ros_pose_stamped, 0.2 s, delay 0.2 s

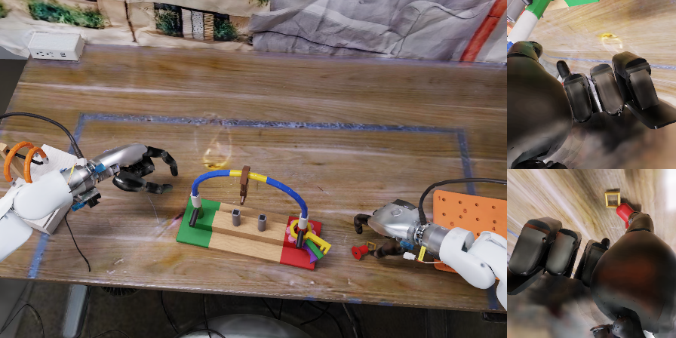R 449 -258 54, -1 23 -97, -87 -49 -11, 43, tips -4 -135 245, -3 -190 246, 9 -146 145, 33 -145 138, 48 -147 128. L 519 189 154, -14 -78 -61, 99 -13 -6, 26, tips -36 151 231, -36 186 231, -13 155 133, 7 158 128, 24 168 121. Camera -8 -32 1105, 51 4 -86, 8 -100 0
right_pose: {position: {x: 0.4494, y: -0.2582, z: 0.0544}, orientation: {x: -0.860, y: 0.496, z: 0.063, w: 0.100}}
right_gripper: {position: 0.0428}
right_thumb: {thumb_x: -0.0040, thumb_y: -0.1354, thumb_z: 0.2452}
right_index: {index_x: -0.0032, index_y: -0.1902, index_z: 0.2459}
right_middle: {middle_x: 0.0090, middle_y: -0.1457, middle_z: 0.1446}
right_ring: {ring_x: 0.0329, ring_y: -0.1454, ring_z: 0.1377}
right_little: {little_x: 0.0482, little_y: -0.1473, little_z: 0.1282}
left_pose: {position: {x: 0.5192, y: 0.1892, z: 0.1540}, orientation: {x: 0.665, y: 0.602, z: -0.351, w: 0.269}}
left_gripper: {position: 0.0265}
left_thumb: {thumb_x: -0.0362, thumb_y: 0.1510, thumb_z: 0.2311}
left_index: {index_x: -0.0357, index_y: 0.1856, index_z: 0.2306}
left_middle: {middle_x: -0.0130, middle_y: 0.1553, middle_z: 0.1332}
left_ring: {ring_x: 0.0072, ring_y: 0.1584, ring_z: 0.1282}
left_little: {little_x: 0.0237, little_y: 0.1683, little_z: 0.1208}

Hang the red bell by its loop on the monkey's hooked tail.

right_pose: {position: {x: 0.4450, y: -0.2517, z: 0.0559}, orientation: {x: -0.870, y: 0.494, z: -0.002, w: -0.009}}
right_gripper: {position: 0.0464}
right_thumb: {thumb_x: -0.0039, thumb_y: -0.1356, thumb_z: 0.2451}
right_index: {index_x: -0.0032, index_y: -0.1898, index_z: 0.2458}
left_pose: {position: {x: 0.5192, y: 0.1891, z: 0.1542}, orientation: {x: 0.666, y: 0.602, z: -0.350, w: 0.269}}
left_gripper: {position: 0.0288}
left_thumb: {thumb_x: -0.0360, thumb_y: 0.1516, thumb_z: 0.2309}
left_index: {index_x: -0.0354, index_y: 0.1848, index_z: 0.2304}
left_middle: {middle_x: -0.0129, middle_y: 0.1552, middle_z: 0.1333}
left_little: {little_x: 0.0237, little_y: 0.1684, little_z: 0.1208}
